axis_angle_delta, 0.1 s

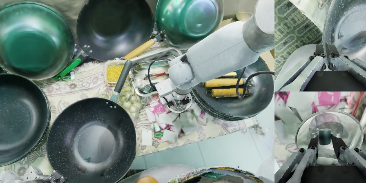R 380 -234 35, 0 -11 -99, 100 4 0, 28. L 236 265 82, 15 -17 -97, 58 -78 23, 7. Camera 140 34 939, 35 -12 -93, -33 -94 0

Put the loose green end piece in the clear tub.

right position: 0.2 0.2 -0.2; rotation: 0.95 0.02 0.31 0.3; gripper: 4.4
left position: 0.0 0.0 0.0; rotation: 0.12 -0.98 -0.16 0.1; gripper: 0.0
